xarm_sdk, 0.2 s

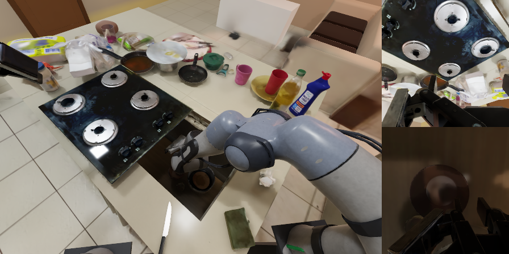R 470 47 100, 4 20 -98, 73 -67 -11, 28. L 353 390 848, 51 3 -86, -2 100 2, 88. Camera 57 82 1077, 57 -10 -81, -10 -99 5
right.set_servo_cartesian([469.9, 46.8, 100.0, -173.7, -9.7, 46.3])
right.set_gripper_position(271)
left.set_servo_cartesian([352.7, 390.3, 847.9, 178.5, 30.8, -179.8])
left.set_gripper_position(848)

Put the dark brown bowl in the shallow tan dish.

right.set_servo_cartesian([471.0, 50.5, 94.2, -174.1, -10.0, 44.6])
